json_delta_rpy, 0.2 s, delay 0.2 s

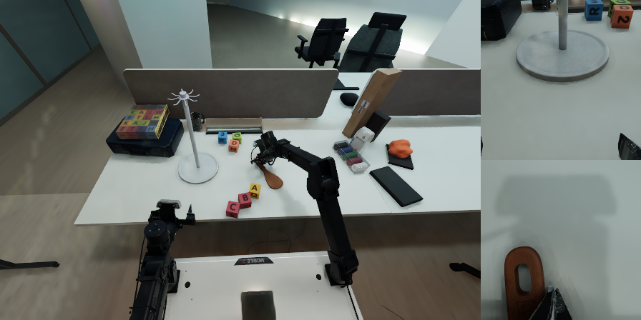R 541 -84 14, 45 18 -88, 38 -93 0, 0. L 239 289 95, 96 -8 -28, -9 -100 -2, 88. Camera -123 72 783, 66 -4 -75, -4 -100 2

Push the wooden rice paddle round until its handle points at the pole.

{"right": {"position": {"x": -16.1, "y": 21.2, "z": -0.7}, "rotation": {"roll": -0.1, "pitch": 1.1, "yaw": 2.8}}}
